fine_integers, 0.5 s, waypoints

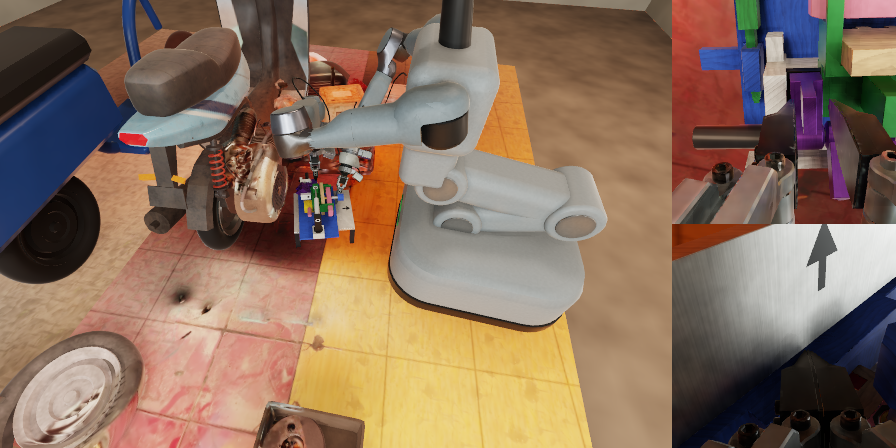R 303 -70 114, 8 75 -66, -24 66 71, 0. L 395 -94 211, 0 1 -100, -34 94 1, 18. Camera 63 880 1126, 16 -63 -76, -97 -25 0
30321,-7046,11384,-2781,26969,11991,0,39532,-9360,21134,5364,-30915,-95,1755

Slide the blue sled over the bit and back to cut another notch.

30211,-7059,11403,-2633,26906,11881,0,39532,-9360,20134,5373,-30997,-9,1800
